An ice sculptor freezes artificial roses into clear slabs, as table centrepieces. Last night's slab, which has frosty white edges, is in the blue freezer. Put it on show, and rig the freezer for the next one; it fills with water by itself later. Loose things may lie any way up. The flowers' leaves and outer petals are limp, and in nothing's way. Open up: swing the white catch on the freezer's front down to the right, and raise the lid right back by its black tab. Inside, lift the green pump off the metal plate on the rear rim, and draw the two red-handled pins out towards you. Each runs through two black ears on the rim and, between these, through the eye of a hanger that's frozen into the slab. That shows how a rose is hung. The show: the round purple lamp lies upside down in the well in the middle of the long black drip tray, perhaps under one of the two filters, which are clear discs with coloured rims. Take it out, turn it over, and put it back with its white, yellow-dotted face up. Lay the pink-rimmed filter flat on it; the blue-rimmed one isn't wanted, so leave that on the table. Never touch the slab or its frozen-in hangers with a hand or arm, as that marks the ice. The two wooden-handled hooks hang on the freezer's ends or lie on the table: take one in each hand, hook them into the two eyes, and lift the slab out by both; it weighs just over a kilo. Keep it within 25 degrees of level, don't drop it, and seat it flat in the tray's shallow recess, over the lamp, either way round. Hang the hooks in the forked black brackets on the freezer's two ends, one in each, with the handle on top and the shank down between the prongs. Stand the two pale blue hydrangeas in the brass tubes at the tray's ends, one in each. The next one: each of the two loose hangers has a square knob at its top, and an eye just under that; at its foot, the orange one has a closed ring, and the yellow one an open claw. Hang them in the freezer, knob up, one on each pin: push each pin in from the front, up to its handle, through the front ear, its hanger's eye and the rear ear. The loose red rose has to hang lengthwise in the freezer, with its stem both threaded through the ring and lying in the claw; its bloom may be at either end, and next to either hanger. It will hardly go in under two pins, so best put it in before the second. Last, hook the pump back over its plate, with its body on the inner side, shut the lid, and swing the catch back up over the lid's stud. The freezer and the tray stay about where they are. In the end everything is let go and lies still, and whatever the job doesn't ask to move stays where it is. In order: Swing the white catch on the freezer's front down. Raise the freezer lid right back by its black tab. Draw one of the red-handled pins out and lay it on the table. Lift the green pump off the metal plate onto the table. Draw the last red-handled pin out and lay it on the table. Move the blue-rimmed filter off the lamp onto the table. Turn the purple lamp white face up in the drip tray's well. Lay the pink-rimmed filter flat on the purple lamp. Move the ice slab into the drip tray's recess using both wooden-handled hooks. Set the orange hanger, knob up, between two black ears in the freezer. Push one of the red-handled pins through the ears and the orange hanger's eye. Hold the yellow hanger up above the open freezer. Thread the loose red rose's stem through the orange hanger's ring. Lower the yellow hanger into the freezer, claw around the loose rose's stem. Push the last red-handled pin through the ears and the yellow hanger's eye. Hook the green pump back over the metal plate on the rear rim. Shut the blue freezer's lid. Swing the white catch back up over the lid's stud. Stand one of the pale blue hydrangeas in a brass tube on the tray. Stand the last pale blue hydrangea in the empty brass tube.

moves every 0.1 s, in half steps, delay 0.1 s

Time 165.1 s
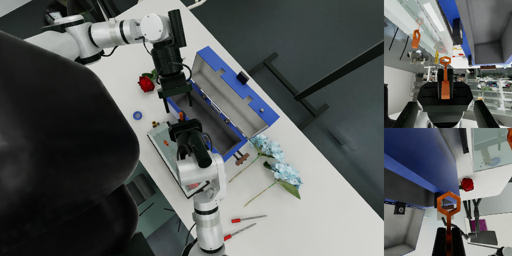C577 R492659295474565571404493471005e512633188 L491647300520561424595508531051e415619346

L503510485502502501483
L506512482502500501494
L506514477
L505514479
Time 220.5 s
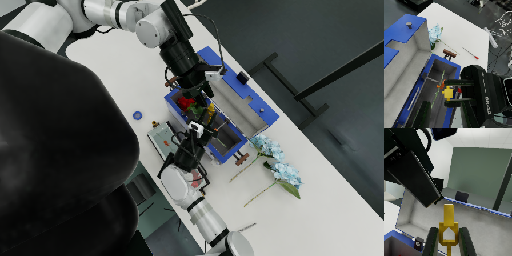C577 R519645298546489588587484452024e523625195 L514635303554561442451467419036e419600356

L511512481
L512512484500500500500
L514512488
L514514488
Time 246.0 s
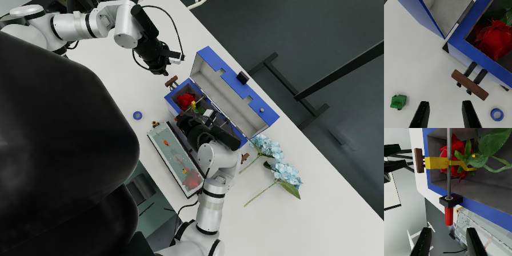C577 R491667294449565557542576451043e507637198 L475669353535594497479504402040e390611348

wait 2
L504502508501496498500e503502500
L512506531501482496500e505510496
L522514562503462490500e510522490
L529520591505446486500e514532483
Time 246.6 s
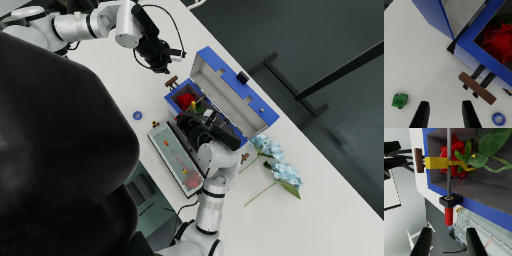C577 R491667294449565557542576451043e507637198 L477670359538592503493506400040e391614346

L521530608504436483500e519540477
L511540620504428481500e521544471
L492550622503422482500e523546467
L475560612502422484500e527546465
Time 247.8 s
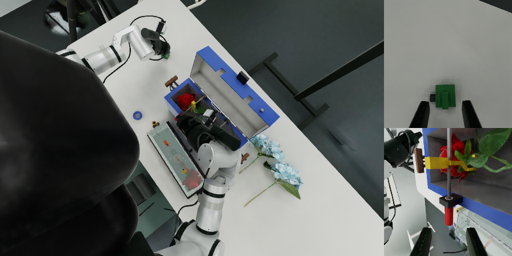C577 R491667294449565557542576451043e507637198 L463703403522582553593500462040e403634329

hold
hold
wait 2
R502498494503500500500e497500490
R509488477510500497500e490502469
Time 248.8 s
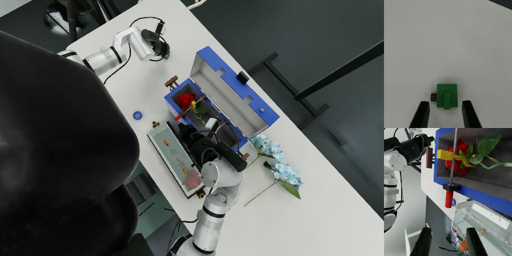C577 R495660281452557567550580467043e501636181 L463704403522582553593499463040e404634329

R509456387524494473500e445466380
R497456390519490469500e445454387
R482456401516488467500e449448403
R476462417511486471500e455448419
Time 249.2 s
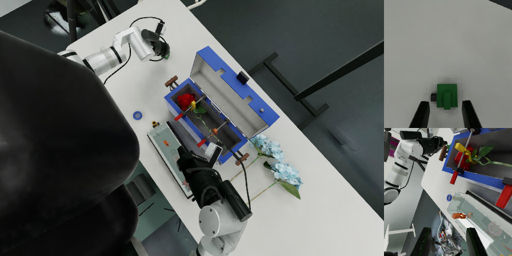C577 R495650260459555573569571485043e491629161 L463704403522582553593499463040e404634329

R473472437506486477500e468456441
R482484463502492487500e483470466
R493494485e492488487
hold
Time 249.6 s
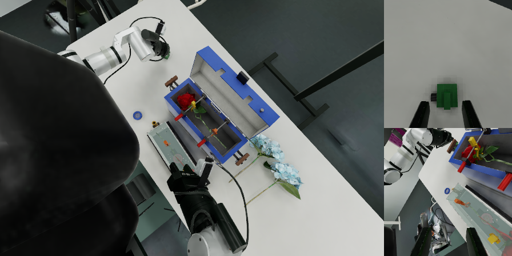C577 R491646252461557572576564491043e486623152 L463704403522582553593499463040e404634329

hold
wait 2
R509508504502502497500e499502502
R536532511505508486500e492506504
R569564517506514475500e485510507
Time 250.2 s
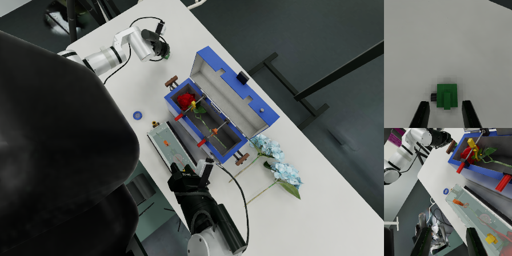C577 R494649253465558574580560491043e485623152 L463704403522582553593499463040e404634329

R590592512505518462500e480514508
R598614501499516453500e474514509
R589628485493512448500e473516510
R573626473488504448500e473514510
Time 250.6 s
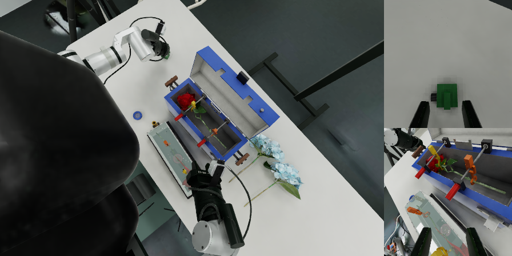C577 R515670253495565576594529482043e481625154 L463704403522582553593499463040e404634329

R550614467485498452500e474512509
R532590471485496462500e480510508
R514554480491498479500e487506505
R503522492496500492500e493502503
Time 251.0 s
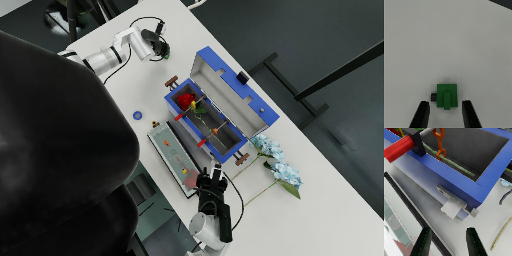C577 R523688247512571570599500483043e477627155 L463704403522582553593499463040e404634329

R498506499
hold
hold
hold
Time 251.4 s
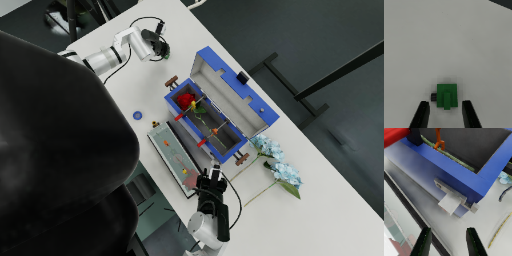C577 R523689247513571569598499483043e477627155 L463704403522582553593499463040e404634329

L502510501500500500495
L502522501500500500495
L502526501
L502524501
L503522502
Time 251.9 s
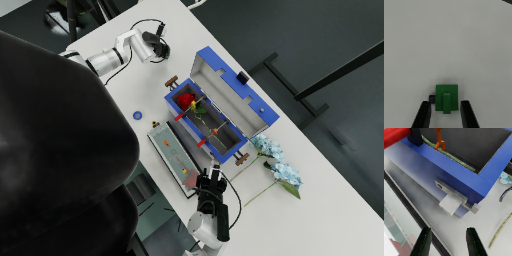C577 R522689247513571569598499483043e477627155 L463708403522582553593499463036e406635329

L502522501
L500522500
L500520500
L501512498502502501465
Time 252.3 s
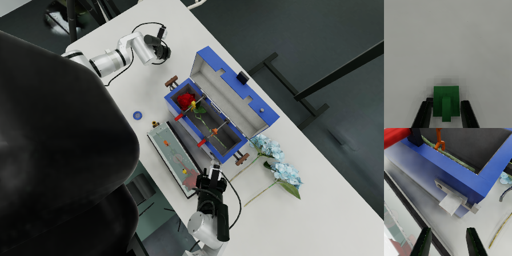C577 R522689247513571569598499483043e477627155 L463712404522582553593499463036e409635329

L501504498502502501465
L500500500500500500478
L500500500500500500492
L500500500500500500491
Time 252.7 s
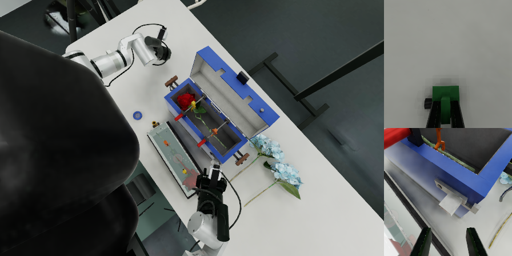C577 R522689247513571569598499483043e477627155 L463713403522582553593499463010e409635329

L500500500500500500491
L500488500
L500476500
L499480504
L498478503
L497474500
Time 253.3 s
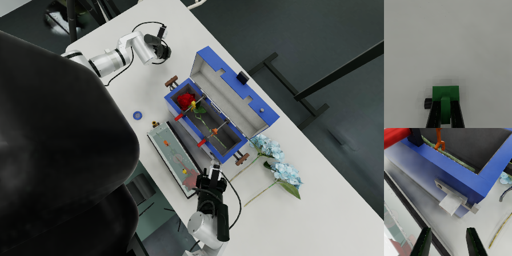C577 R522689247513571569598499483043e477628155 L464710403522582553593499463010e408635329

L499478504
L499480504
L499474502
L500478503
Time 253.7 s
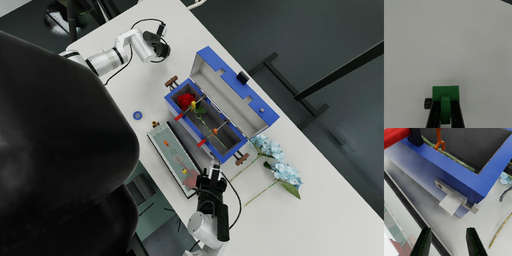C577 R522689247513571569598499483043e477628155 L463706403522582553593499463010e406634329

L500490503
hold
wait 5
L516490502501502498491e504498505
L562458500501504491491e516492516
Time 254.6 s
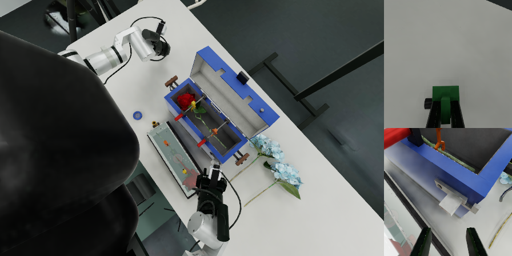C577 R522689247513571569598499483043e477628155 L464703403522582553593499463010e406633330

L625412493502508480491e534482531
L679364479501516471491e549470545
L703326455500522468491e561456553
L710296425501526467491e569442559
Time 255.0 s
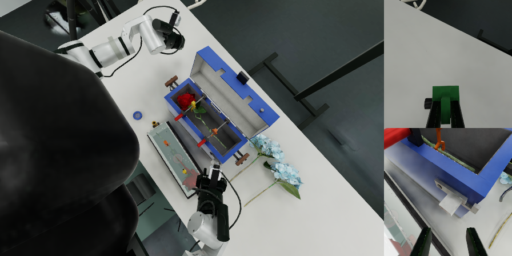C577 R522689247513571569598499483043e477628155 L494679399540577550588483456010e414627337

L695284391502530470491e570428560
L664284361500532476491e572414558
L622296341502534484491e568404553
L572320336506532492491e558396546
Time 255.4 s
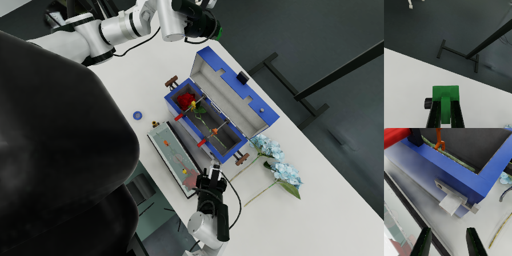C577 R522689247513571569598499483043e477628155 L527637372562569538573467440010e427611348

L527354345510526500491e547390538
L490386365515520506491e535390530
L461414392517516510491e524396522
L445438419518510513491e514404515
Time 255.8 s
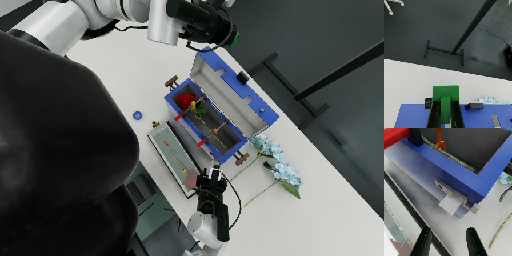C577 R522689247513571569598499483043e477628155 L528615347565568534565473429010e434593355

L439458447519504511491e506416509
L444470468517500510491e501432506
L454480482514498508491e499450502
L473486493509500504491e499470502
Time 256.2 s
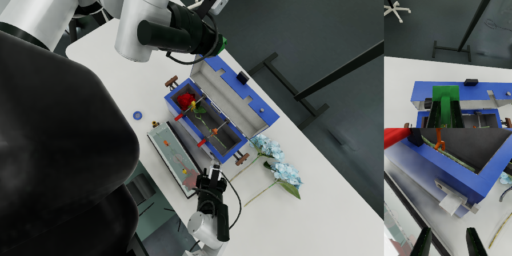C577 R522689247513571569598499483043e477628155 L515606337560569541566487426010e435577357

L490496497e500488500
hold
hold
hold
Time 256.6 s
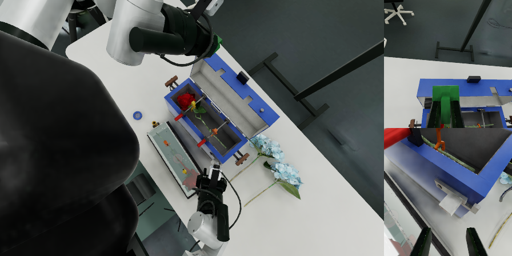C577 R522689247513571569598499483043e477628155 L514606336559569542566489425010e437576356

hold
L506514492499500502491e511504495
L518552471494498508491e534520487
L529602445490498515491e561540472
L532642420488500521491e577554457
L523664401491502523491e582562443
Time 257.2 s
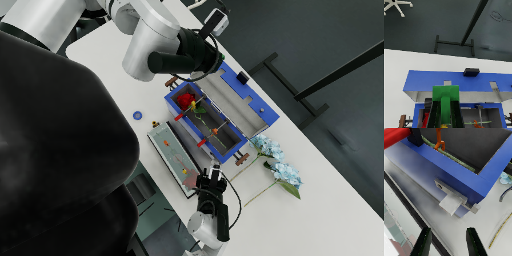C577 R522689247513571569598499483043e477628155 L519623326553576538567490427010e445581351

L511664398498502520491e580562432
L498646406503504517491e569554431
L493612424505506513491e550542440
L494568454504504508491e531526460
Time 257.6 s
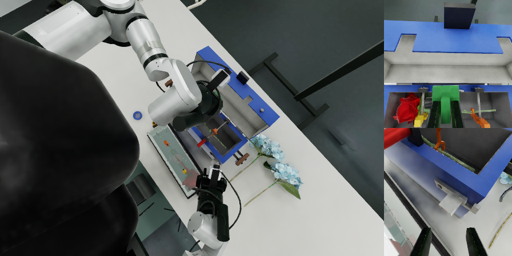C577 R522689247513571569598499483043e477628155 L520652307544582537567498425010e458591340

L498528482e512510484
L501506498
hold
hold
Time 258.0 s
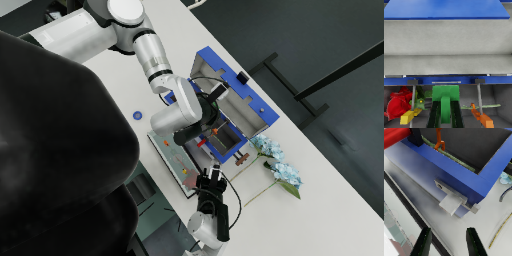C577 R522689247513571569598499483043e477628155 L519656305543582538566499425010e461594336

hold
L504510501
L505520503502500497491
L502528504
L502530504501500498491
L503522502e505498496
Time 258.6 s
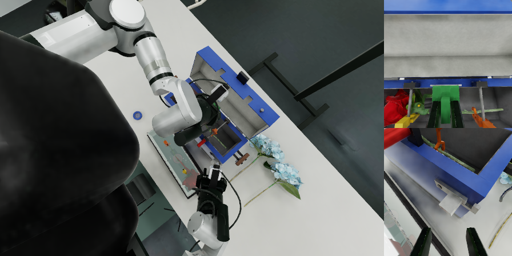C577 R522689247513571569598499483043e477628155 L520659306545581538566499425010e461595336

L502518501e506494495
L505510503
L502510504
L503508502
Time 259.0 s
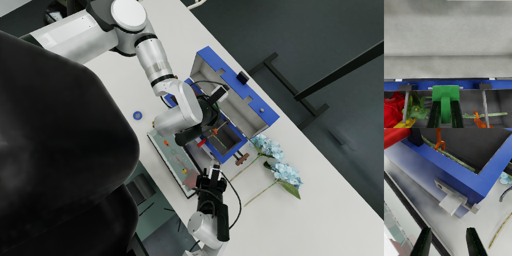C577 R522689247513571569598499483043e477628155 L521662306546580539566498425010e461595335

L503510502
L503512502
L500514503
L499514502
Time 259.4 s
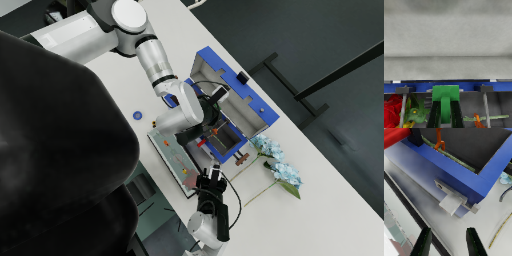C577 R522689247513571569598499483043e477628155 L522664307545580538566498425010e461596335

L499516502
L497518500
L496520499
L498512499501500498523
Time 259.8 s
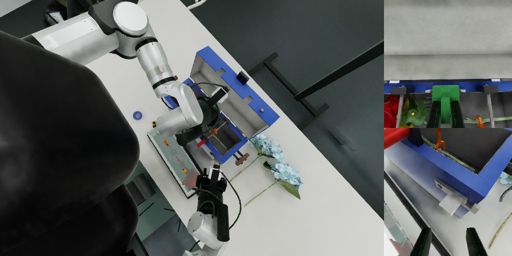C577 R522689247513571569598499483043e477628155 L522667307546580539566499425010e461597335

L498506499500500500523
L498502499500500500518
hold
hold
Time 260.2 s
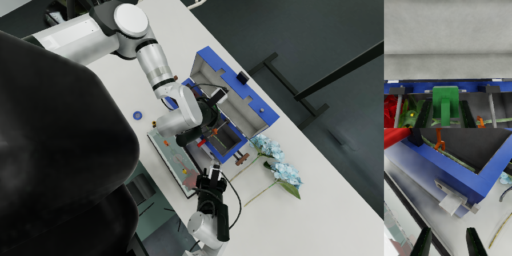C577 R522689247513571569598499483043e477628155 L522668307546580539566498425031e461598335

L498502499
L498502499
L497492498
L495480497
L496472495500500500529
L498472496500500500529e509476501
